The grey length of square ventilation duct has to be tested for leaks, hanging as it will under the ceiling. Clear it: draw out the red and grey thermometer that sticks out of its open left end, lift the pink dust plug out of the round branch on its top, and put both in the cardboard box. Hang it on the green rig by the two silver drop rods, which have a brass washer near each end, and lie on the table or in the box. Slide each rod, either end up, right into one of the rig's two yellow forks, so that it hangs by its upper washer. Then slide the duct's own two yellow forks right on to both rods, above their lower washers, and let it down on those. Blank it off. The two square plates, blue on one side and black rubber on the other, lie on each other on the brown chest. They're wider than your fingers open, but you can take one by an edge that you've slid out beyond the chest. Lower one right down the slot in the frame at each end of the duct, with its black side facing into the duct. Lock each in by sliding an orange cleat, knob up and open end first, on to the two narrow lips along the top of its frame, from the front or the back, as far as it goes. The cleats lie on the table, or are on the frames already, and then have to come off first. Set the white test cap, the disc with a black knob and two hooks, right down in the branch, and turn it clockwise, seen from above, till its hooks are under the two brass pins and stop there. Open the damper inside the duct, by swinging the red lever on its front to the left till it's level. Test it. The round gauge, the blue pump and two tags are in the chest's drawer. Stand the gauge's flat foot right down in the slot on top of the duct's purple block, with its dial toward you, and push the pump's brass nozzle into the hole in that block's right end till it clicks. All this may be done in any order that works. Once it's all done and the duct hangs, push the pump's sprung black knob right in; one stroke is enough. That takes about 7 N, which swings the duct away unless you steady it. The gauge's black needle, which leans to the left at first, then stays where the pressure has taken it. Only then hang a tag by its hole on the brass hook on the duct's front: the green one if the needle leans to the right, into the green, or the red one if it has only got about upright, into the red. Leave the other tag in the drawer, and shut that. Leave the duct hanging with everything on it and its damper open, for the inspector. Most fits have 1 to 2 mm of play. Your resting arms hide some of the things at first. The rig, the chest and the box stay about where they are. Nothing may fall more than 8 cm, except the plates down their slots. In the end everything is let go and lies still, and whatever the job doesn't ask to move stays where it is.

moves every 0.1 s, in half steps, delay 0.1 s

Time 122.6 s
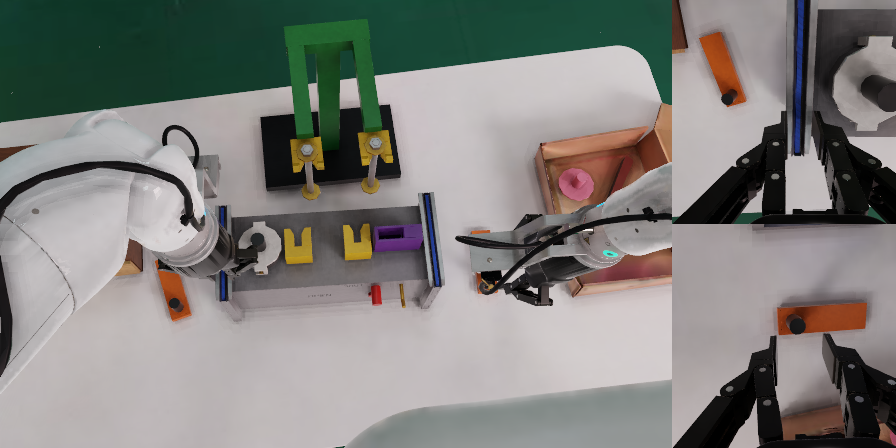C570 R560728312482598511497489599037e595606258 L462710310499599510600501505021e440581259

R494536501
R490544501498498498500
R486546501
R482542502
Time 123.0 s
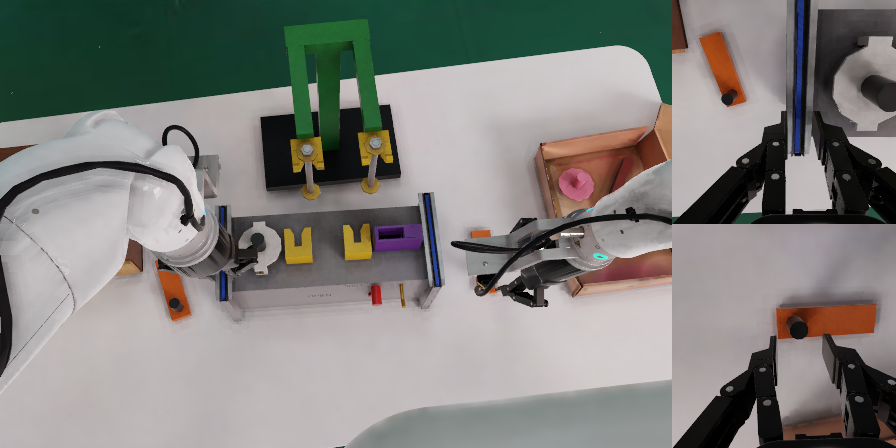C570 R560734313484598510495489599037e591610258 L462710310499599510600501505021e440581259

R486534501
R490528499
R492514499
R494506497
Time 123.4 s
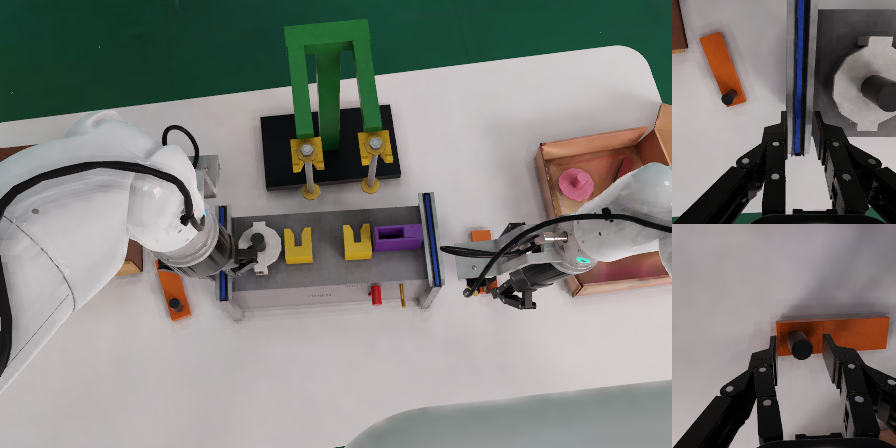C570 R558741313483598509495490599037e585614259 L462710310499599510600501505021e440581259

R498502500500500502463
R500502500500500500463
R502500500500500500475
R500502500500500500484
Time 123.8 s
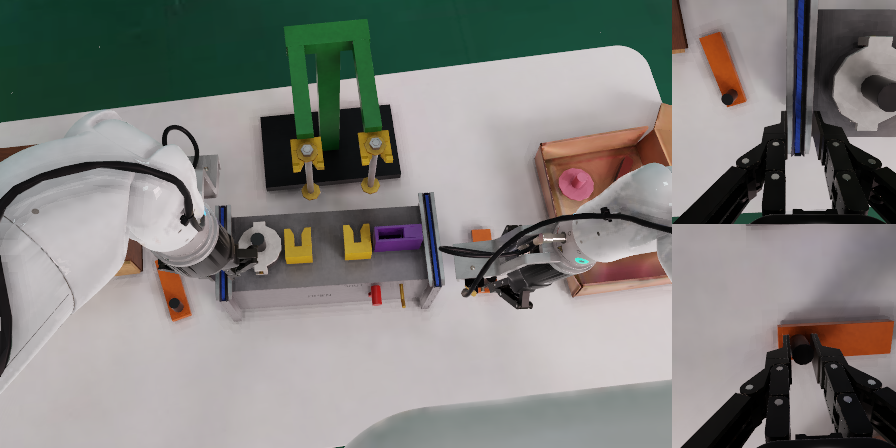C570 R557740313483598509494489599017e585614259 L462710310499599510600501505021e440581259

R500502500500500500484
R500502500500500500484
hold
hold
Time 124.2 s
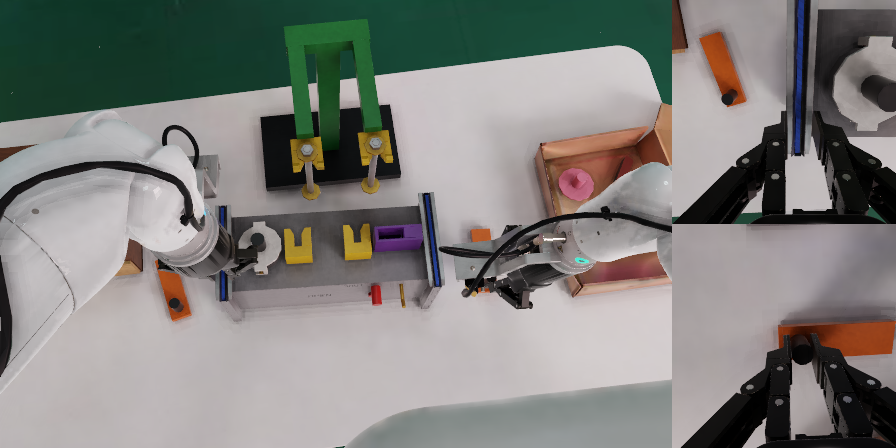C570 R557740313483598509495490599017e585614259 L462710310499599510600501505021e440581259

hold
hold
R500490500 L500486500
R500476500 L500472500
R504450498 L504450500500504496500
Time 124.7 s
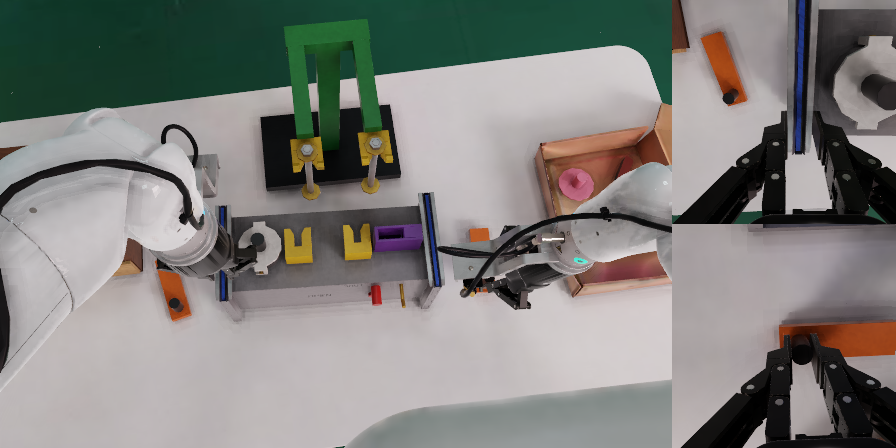C570 R556739313482598509495490599016e586613259 L462708310499599510600501505021e440580258

R508432497 L510434501503506494500
R499418472496500498490 L530440499510520481479
R491414447492500497490 L551452497515536467479e386496456
R478410428488498497490 L556468497520540460488e368534446
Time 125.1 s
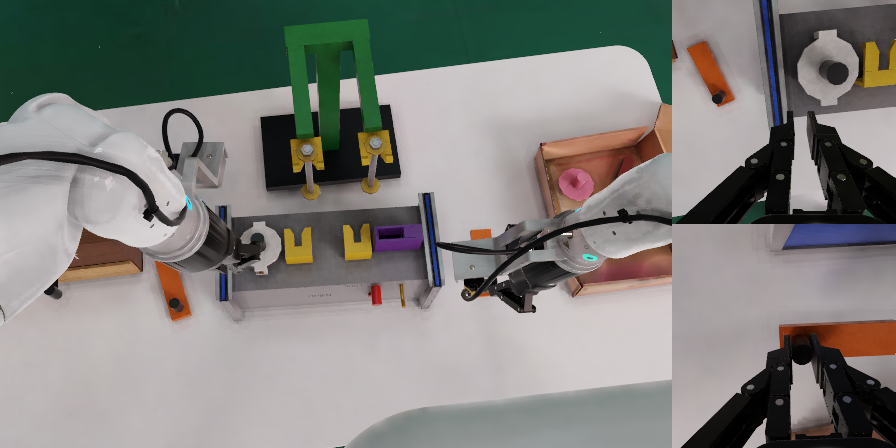C570 R553726307482598506495493600016e592605259 L468698309510599513599491491006e431575255

R475410419486498497490 L558484497522542456500
R467414417486496499490 L565502494526542456500
R465422421486496499490 L566512498528538456500
R462446436488496499490 L571524494534534461500
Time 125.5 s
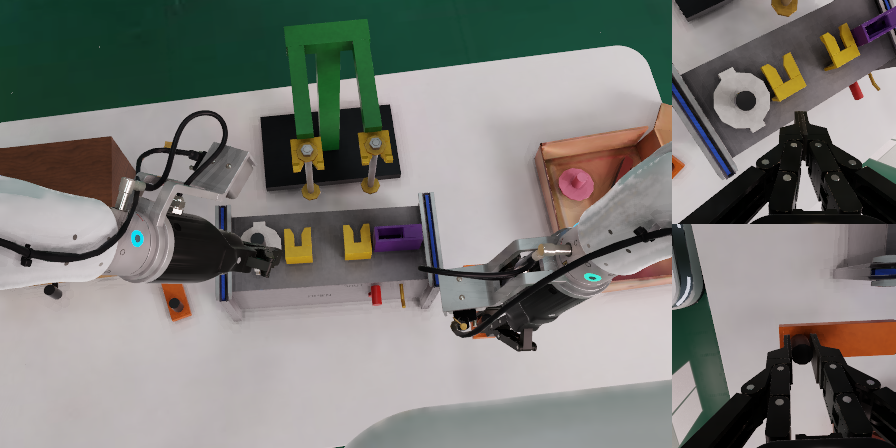C570 R546708286484598493494506600016e595595260 L486693310550584523579467448000e409590242

R454468452490496499490 L573532495537528463500
R449500467498496500490 L576538483543524468500
R448522479508496503490 L576544481545518470500
R466522495508498503490 L574554479546508482500
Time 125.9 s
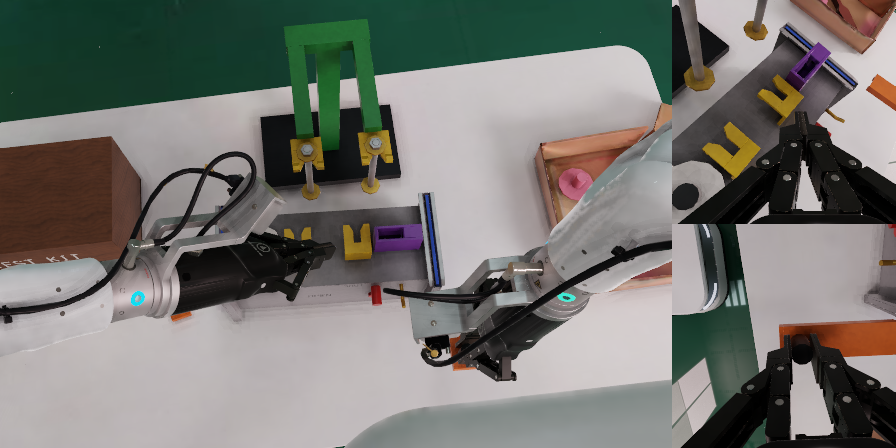C570 R536706279484598492493507599016e592592261 L502695312573559535557477421000e403615229

R486512505504500500490e496496502 L578560483547498488500e530642408
R495506510e496490504 L570560478534494497500
R493498505 L554564483520488500500
R498498504 L535542493514492501500
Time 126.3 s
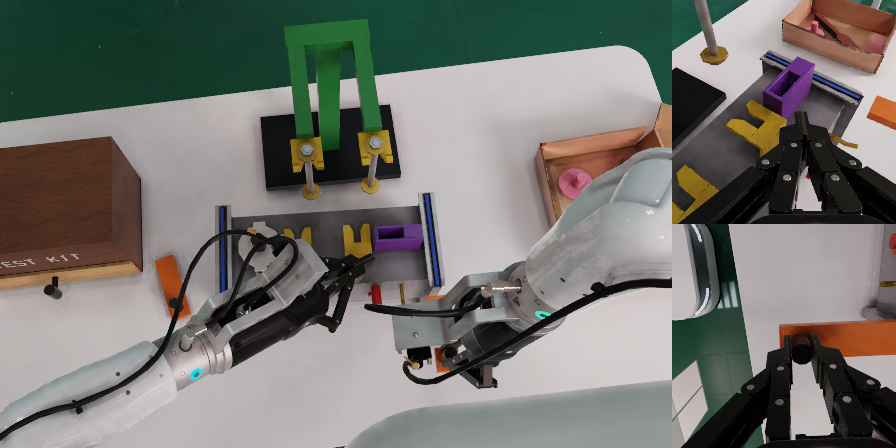C570 R534707280483598493493506600016e592592261 L513705313572544554560501420000e408636216

L521534490
L510518495
L506504499
L506498497
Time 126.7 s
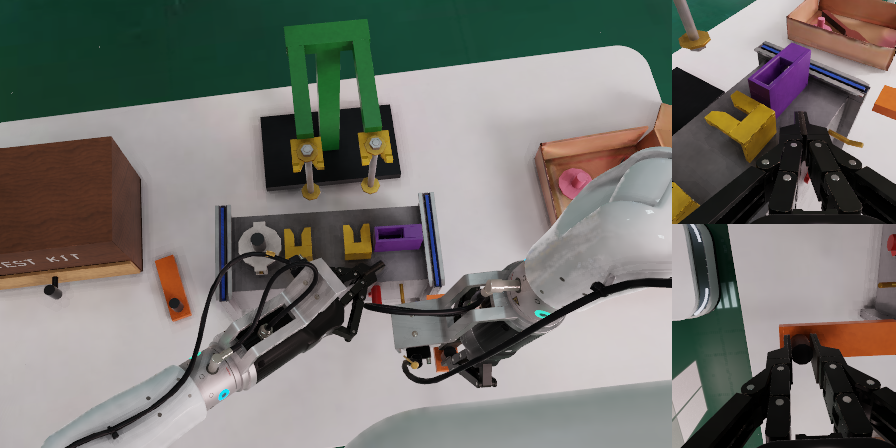C570 R534707280483598493493506600016e592592262 L515710312571543556561501421000e412643212

L504498498
L504498498
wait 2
R500500502 L504508498
R500500504 L506516499
R499500508502500500490 L504522498
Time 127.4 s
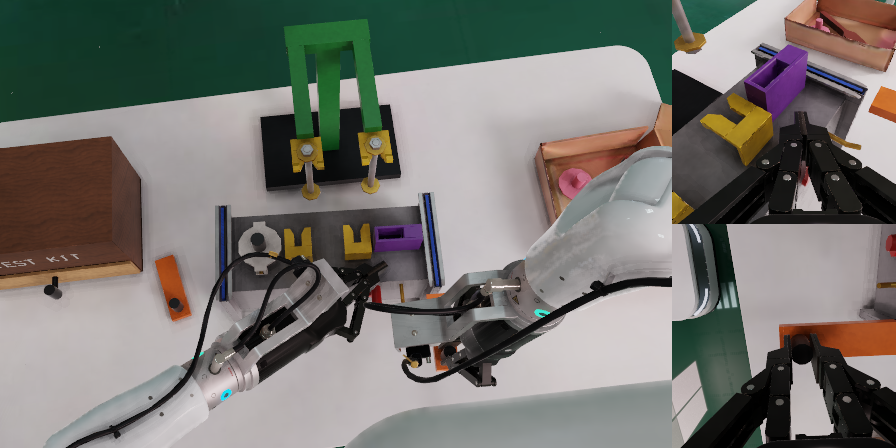C570 R534707280483598493493506600016e592592262 L516710312571543556561501421000e413643212

R499498510502502498490 L504522496
R501500512 L502516498
R501500512 L499514494
R503502508 L497514494
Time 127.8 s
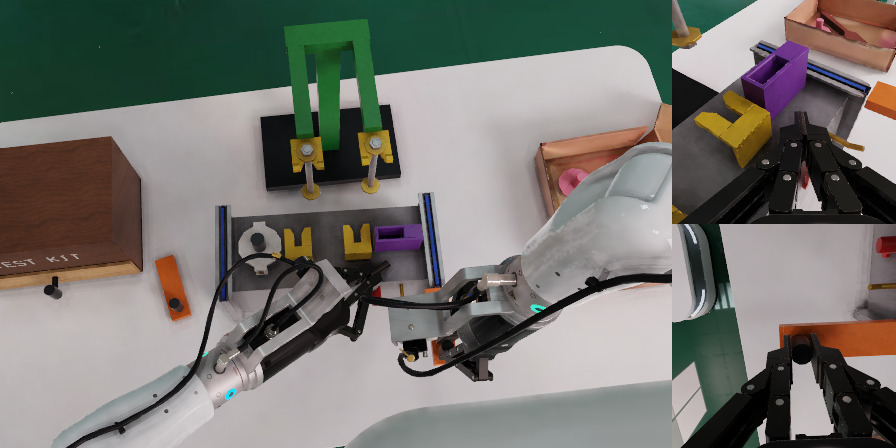C570 R534707283484599495494505600016e591592262 L517712313572542556561501421000e416646211

R501500506 L497514494
R501500506 L495514493
R502500504 L495514493
R502500504 L495514493
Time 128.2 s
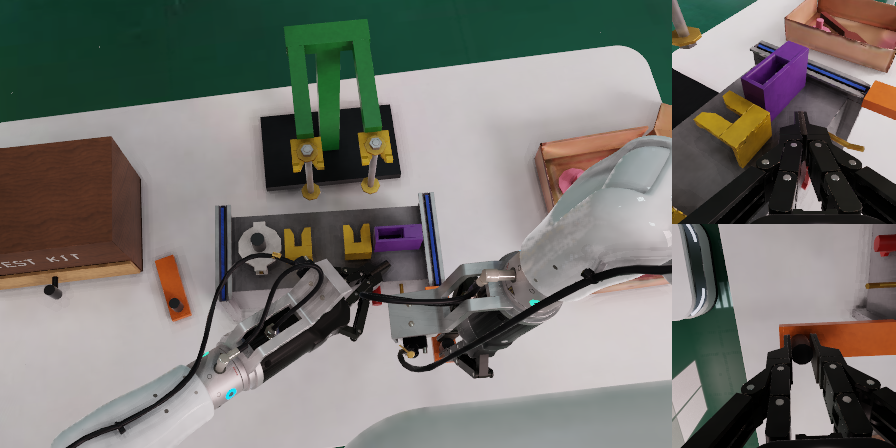C570 R534707283484599494494505600016e590592262 L517712313572542556561501421000e416646211

R502500504 L497514494
R502500504 L497514494
R502500504 L495514493
R502500504 L495514493
R502500504 L495514493
L497514494
L497514492
L495514493
L497514492
L497514492
R502500498 L497516492
R502500496 L497520492
R502500498 L497522494
R500500496 L495524491
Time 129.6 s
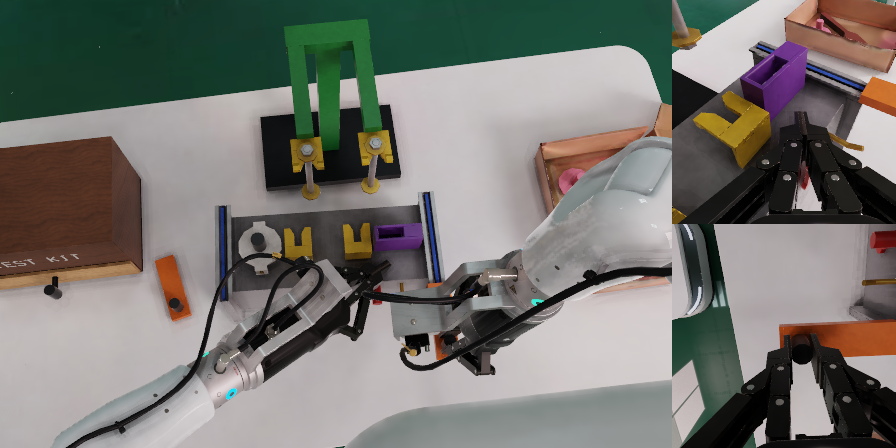C570 R535707284484599495494504600016e590592262 L518712313572541556561501421000e416646211

R498500498 L493524491
R498500500 L493524489
L493524489
R497498494 L493524489
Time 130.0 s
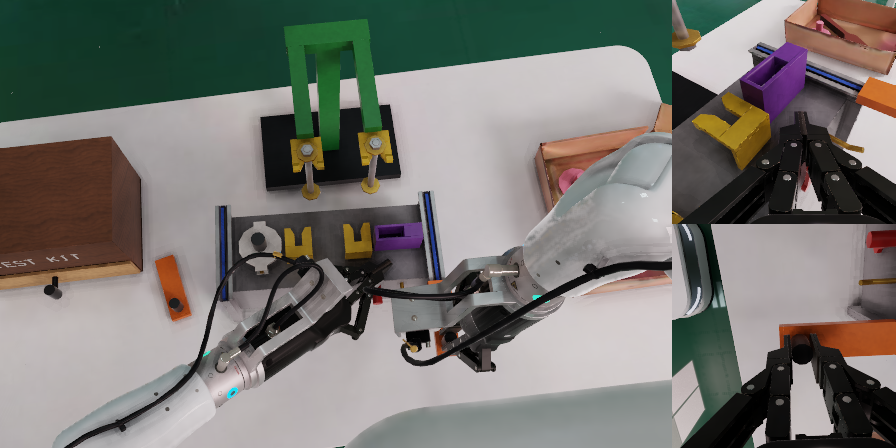C570 R535707285484599495494504600016e590592262 L518712313572541556561501421000e417647211

R497498492 L493524489
R497498492 L493524489
R499500494 L493524489
R499500494 L493524489
R498500496 L493524489
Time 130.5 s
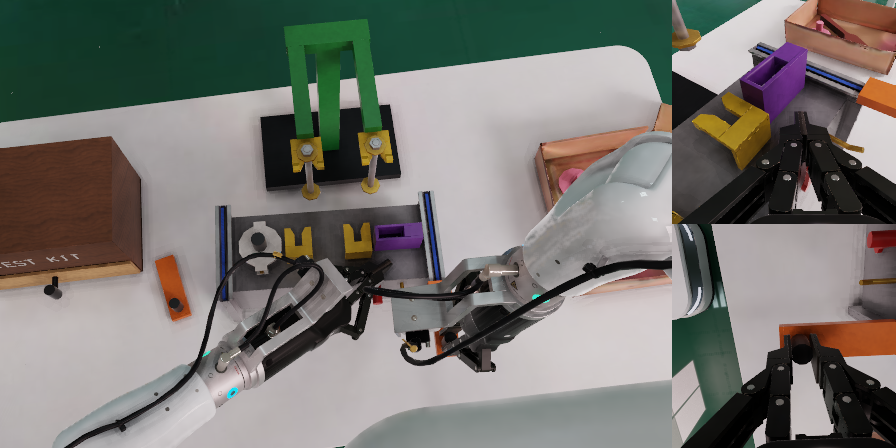C570 R535707284484599495494504600016e590592262 L518712313572541556561501421000e417647211

L493524489
L493524489
L493524489
R499502506502498500490 L493522489
R499502512 L493518489
R498504524 L493518489
R497504534 L493520489
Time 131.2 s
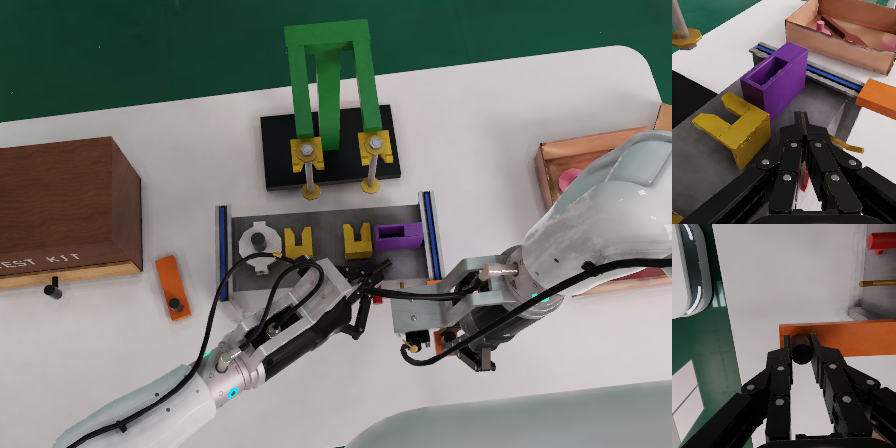C570 R535708285484599495493504600016e589592263 L518712313572541556562500421000e417647211

R496504540504500500490 L493520489
R494504542 L493520489
R494502546 L493520489
R494502546502502500490 L493520489
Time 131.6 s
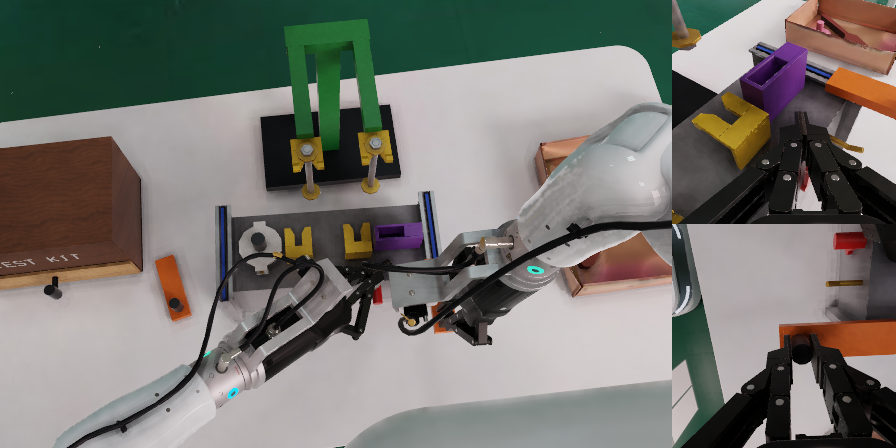C570 R534708295484599497492502600016e584593264 L518712313572541556562500421000e417647211

R494504544 L493520489
R494504546504500500490 L493520491
R494502542 L493520489
R495502538 L493520489
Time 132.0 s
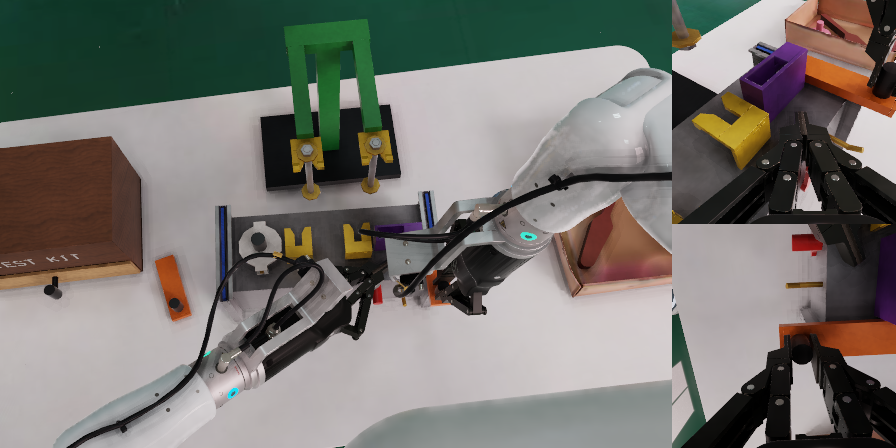C570 R534709302484599498492500600016e579593266 L518712313572541556562500421000e417647211

R496502526 L493520489
R496502518 L493520491
R497502508 L493520491
R498502504 L493520489
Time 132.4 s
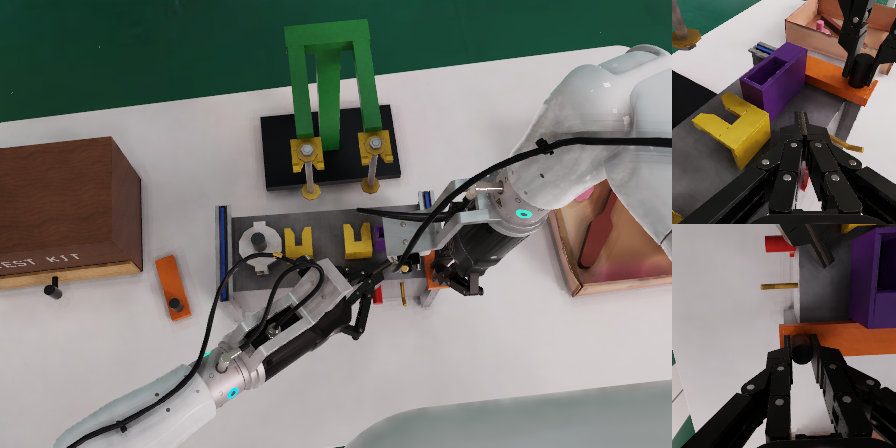C570 R533709307484599498493501600016e573594267 L518712313572541556561500421000e417647211

R498502504 L493520489
R498502504 L493520491
R498502504 L493520491
R498502504 L493520489
R500500504 L493520489
R500500504 L493520491
R498502504502500502519 L493510491
R498502504502500502519 L493498489
R502500504502502500516 L493490491
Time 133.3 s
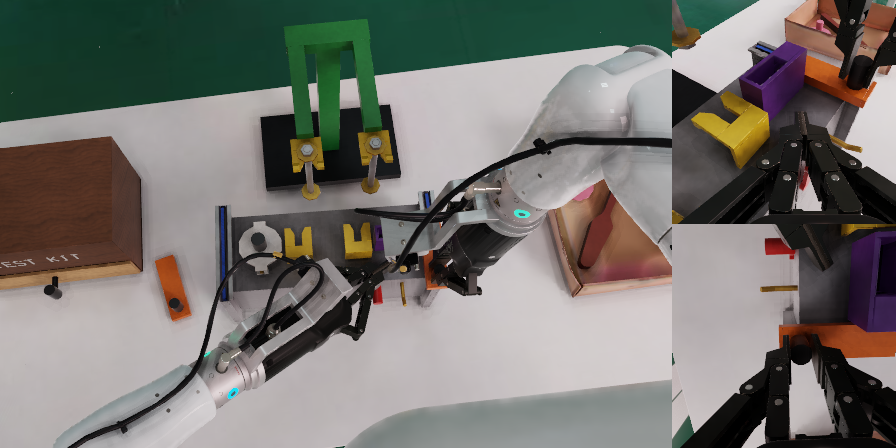C570 R533709308483599499492500600023e572594267 L518712312572542556561500421000e416646211

R506500497500502498505 L492482499
R504500498 L491484507
L493490509
L495496508
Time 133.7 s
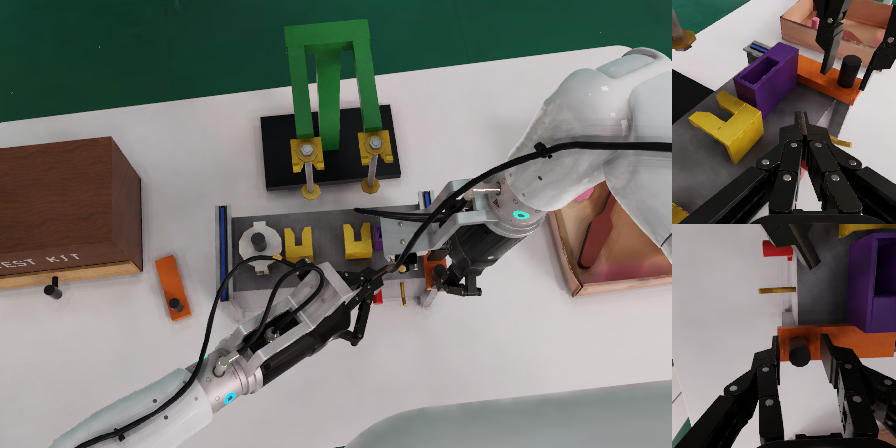C570 R533709308484599499493500600033e573594267 L517710311571543555561500421000e413643212

L497494508
L497496506
L497496506
L498496504
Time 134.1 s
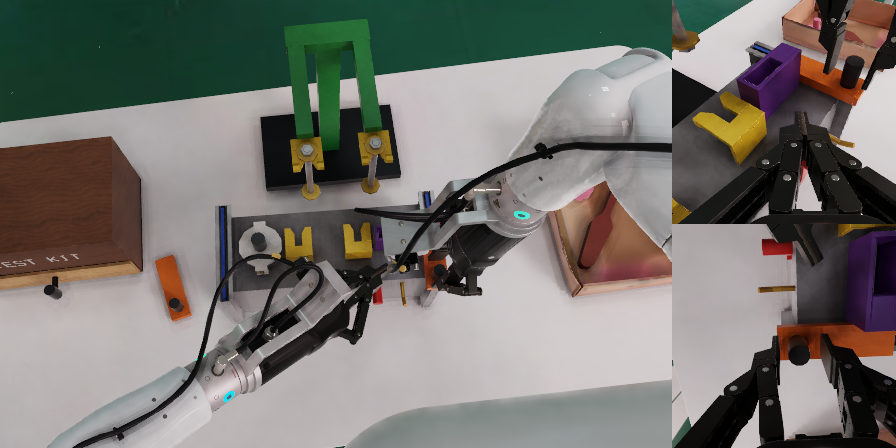C570 R533709308484599499493499600033e573594267 L517710311571543555561501421000e413643212

hold
hold
R502490500 L500486500
R502480500 L500474500
R502460500 L488464503502502502500
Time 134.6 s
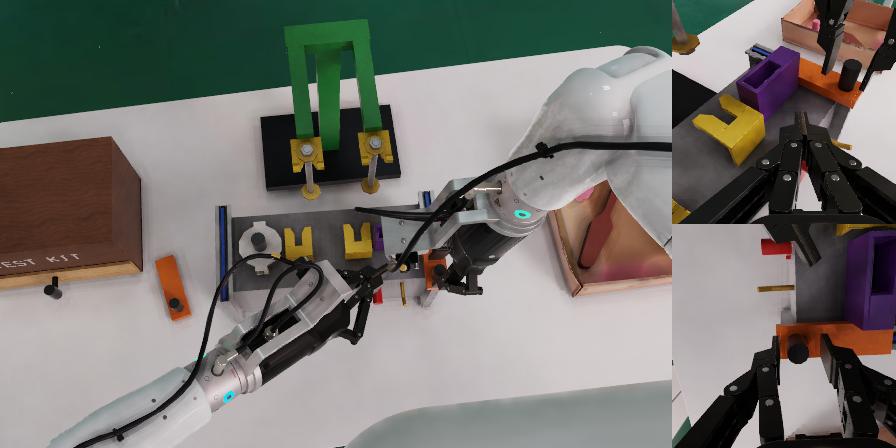C570 R533707308484599500493499600033e574592267 L518708310572543555561499421000e411641213

R502446498 L474462504500504502500
R491450493503504508500 L450476499498510504538
R483462486505508514500 L434490492496514504538
R472476475502512524500 L407498484489516507529
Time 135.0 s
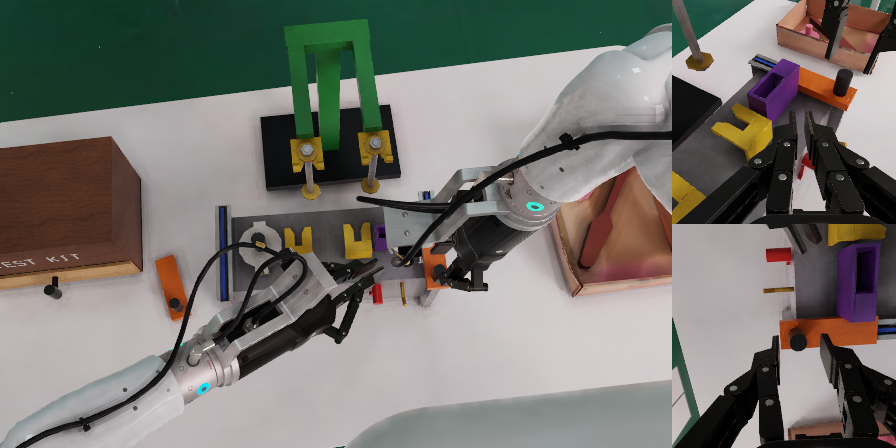C570 R531698306480598501495498600033e581589265 L510703309575545549555499417028e405633216

R460480472501518530500 L394500476483518511510
R463488469497518528500 L379482483482512524500
R472494471496514524500 L379468483479506534500
R482498482496510518500 L372468492487506537500
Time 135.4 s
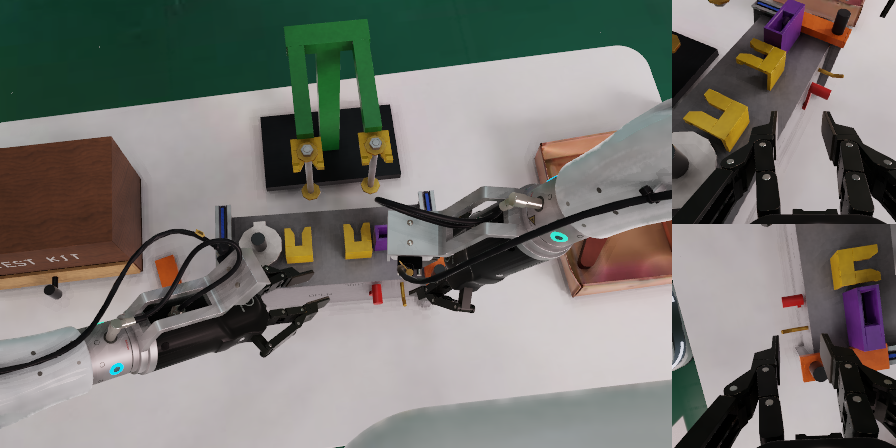C570 R523695301463593504506498600033e594591260 L491704302572560534548491413037e399622219

R487500485497506512500 L365478502489504535500
R495500491499504506500 L366502498491502531500
R496500496 L369514500495502528500
L372542496498500524500
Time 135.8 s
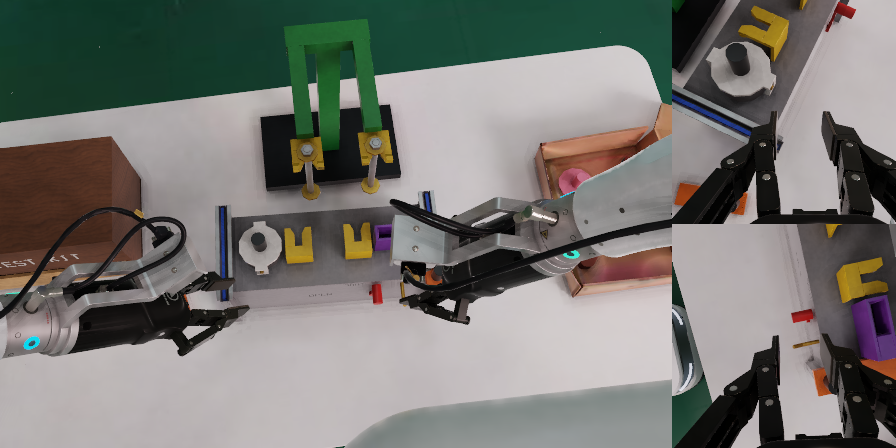C570 R521695299457590505510499600033e600593258 L462704300555580525547495412037e394607223

L378558497502498522500
L392574494507496517500
L404582497511496513500
L432580500509494507500
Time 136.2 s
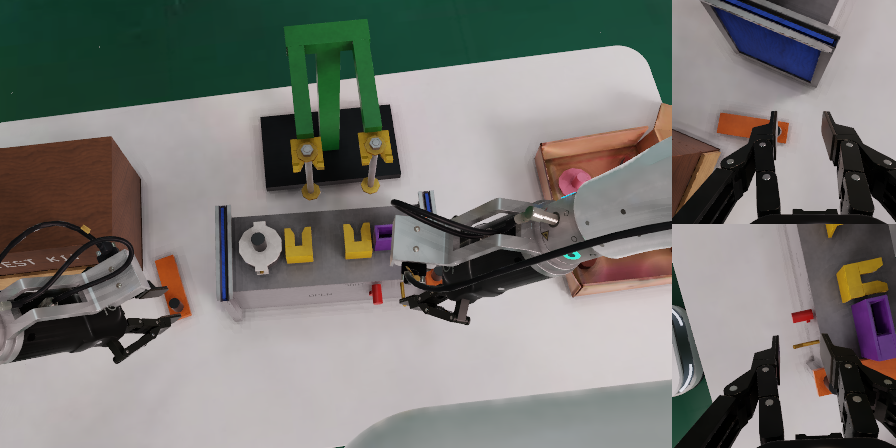C570 R521695299457590505510499599033e600593257 L442714301545584530547506412037e393607220

L458574500508496505500
L488554503
L506536503
L512514505
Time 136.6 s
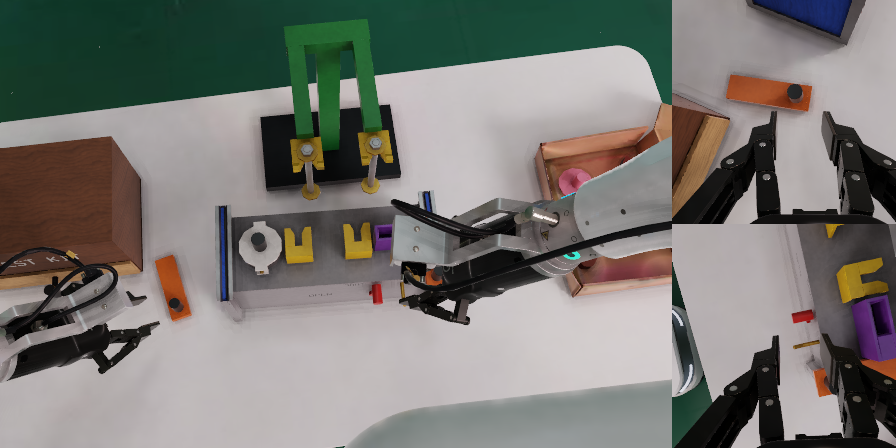C570 R521695299457590505510499599033e600593257 L434727301542584534548511413037e394614218

L506506503e504512498
hold
L502504496
L502502496
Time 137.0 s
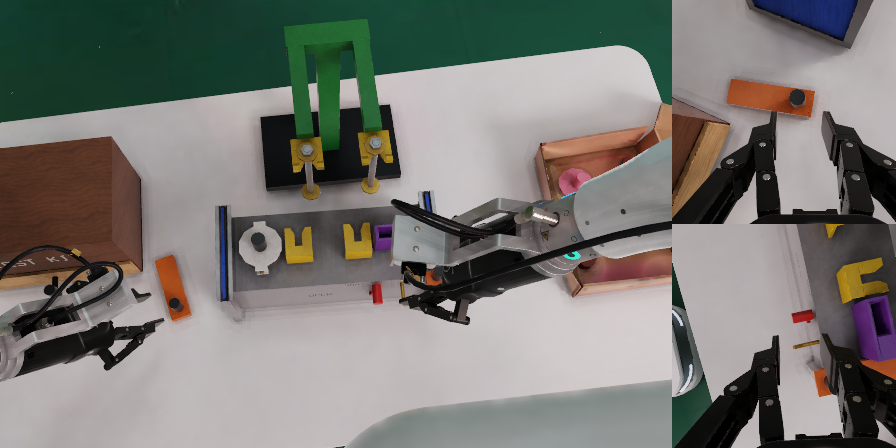C570 R521695299457590505510499599033e600593257 L434728302542584535549512413037e395616218

hold
hold
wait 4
L506510505
L511520509
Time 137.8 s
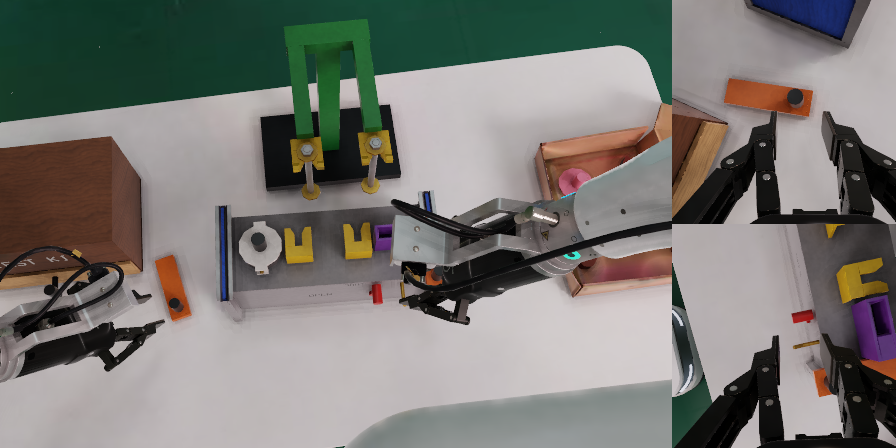C570 R521695299457590505510499599033e600593257 L435728302542584534549511413037e395616219

L517530514
L520536518
L524538518
L525536516
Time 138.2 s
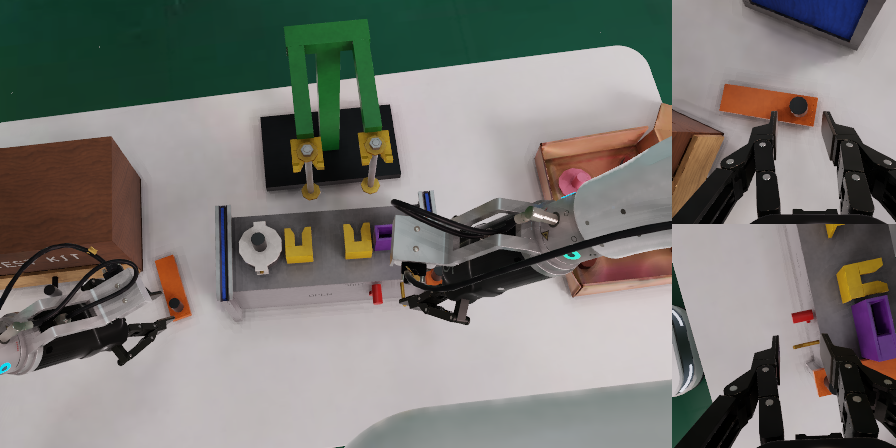C570 R521695299457590505510499599033e600593257 L438735305542584534548512413037e400620223

L519528512
L515522509
L507512507
L504504502
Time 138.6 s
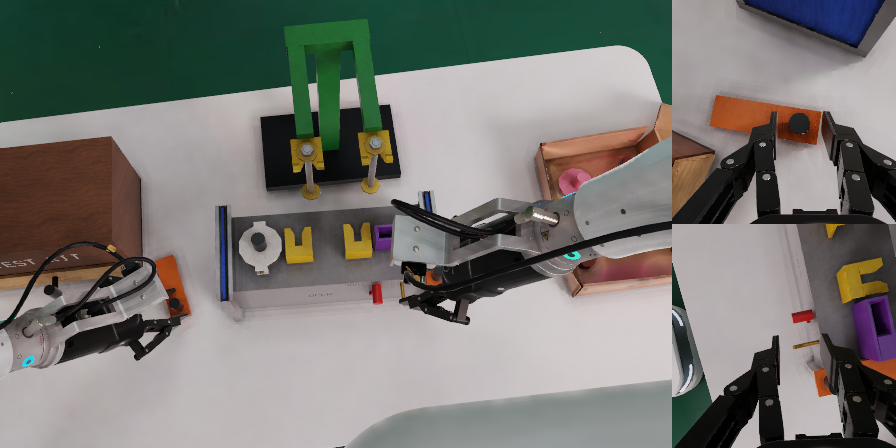C570 R521695299457590505510499599033e600593257 L441739307542584534548511413037e404623226

L500500500502500498463
L498500500502500498463
L496502498500498500475
L496504498498498502485
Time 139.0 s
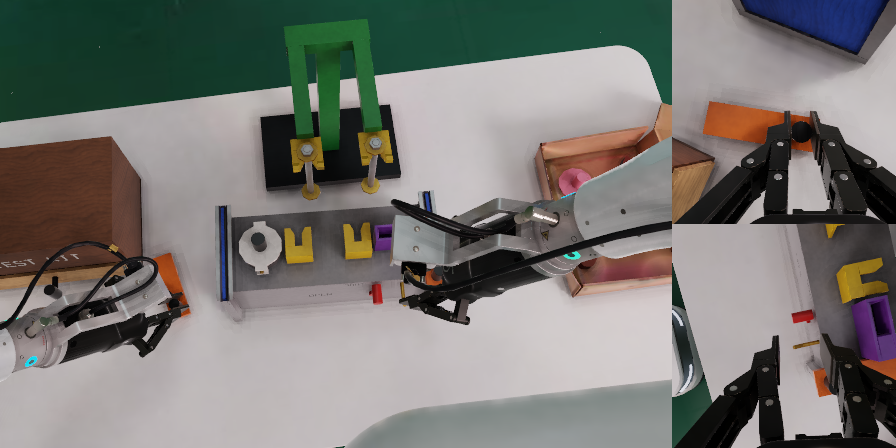C570 R521695299457590505510499599033e600593257 L442739307543583535549512413016e404624226

L496504498500500502485
L496502498500502500485
L496502498
hold
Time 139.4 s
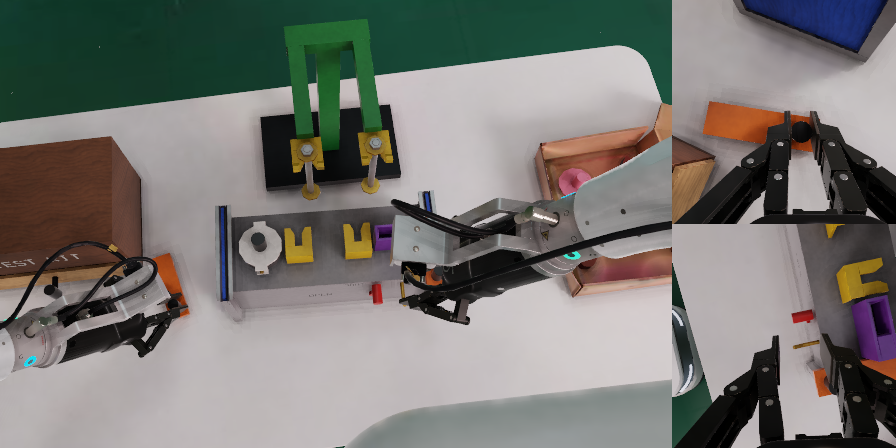C570 R521695299457590505510499599033e600594257 L441739307543583535548511413016e404624226

hold
hold
R490502503500500504500 L500490500
R481504506501502510500 L500476500
R457512510502508524467 L500448498
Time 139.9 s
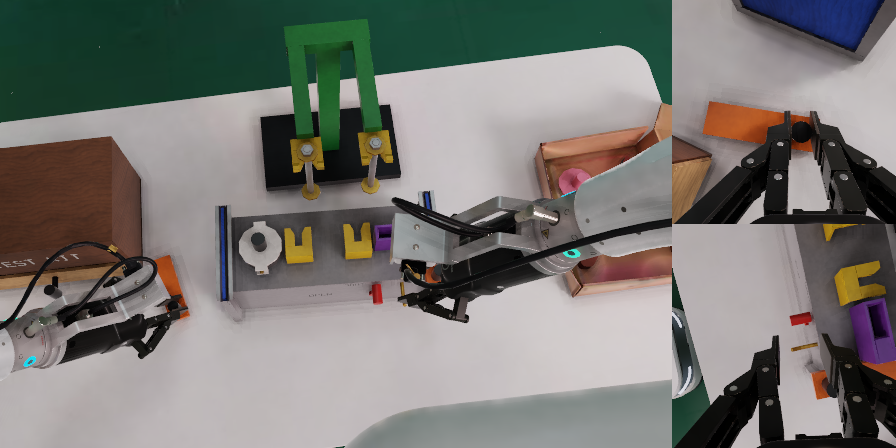C570 R519695300455589506510499599033e601595257 L441738306543584534548510413016e403623225

R443518513503512536467 L500428498
R429530512504518547478 L511428469496508500490
R419536511505522555500 L521434442492516499490
R416544498507524555500 L540436415488522495490
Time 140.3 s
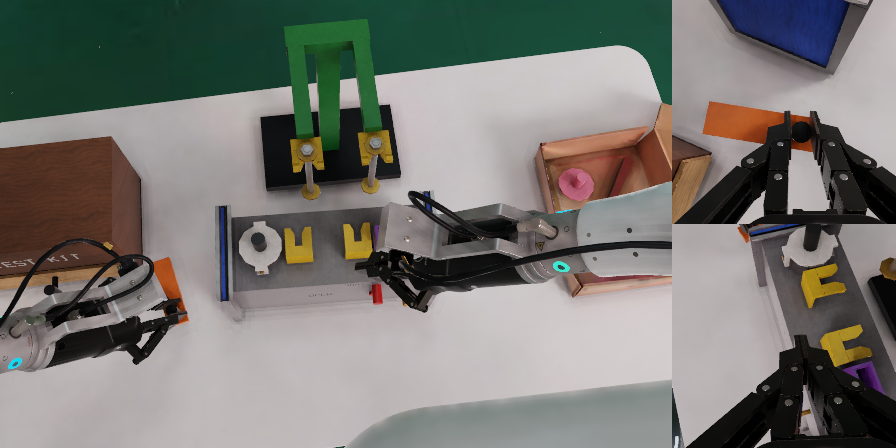C570 R504694306431571516518496598000e605610249 L445727300544585530545507411016e396615222

R419552489505528553500 L549436404486524495490
R420554477506526549500 L556438409486524495490
R418558471502526544500 L561438421489524493490
R428562471499518536500 L562446453496516496490
